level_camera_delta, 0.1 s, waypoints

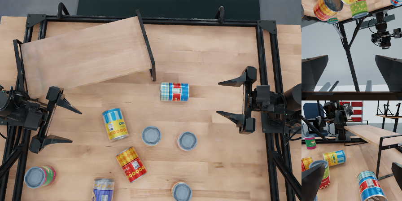R 206 647 168, -99 9 13, 13 -1 99, 80. L -217 661 88, 94 23 -27, 32 -23 92, 80. Camera 846, 0 97 24, 100 0 0

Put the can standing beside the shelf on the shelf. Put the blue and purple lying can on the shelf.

R471551445498489474500 L533535394561552551500
